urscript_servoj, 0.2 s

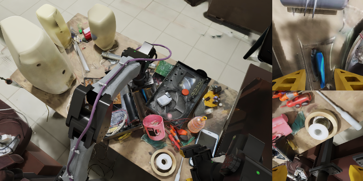R joints -7 85 75 -83 -22 39, 242 -128 168, -1 37 -93, -73 -63 -25, 71. L joints 0 131 109 -63 5 -41, 466 144 46, 10 -10 -99, 65 -75 14, 32. Camera 150 0 757, 37 20 -90, 48 -88 0
servoj([-0.1251, 1.4805, 1.3009, -1.4438, -0.3761, 0.6889]) # right
rq_move(59) # right
servoj([0.0050, 2.2794, 1.9066, -1.0925, 0.0951, -0.7209]) # left
rq_move(168) # left

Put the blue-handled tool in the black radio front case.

rq_move(57) # right
servoj([0.0035, 2.2460, 1.8207, -1.0072, 0.0846, -0.7669]) # left
rq_move(169) # left
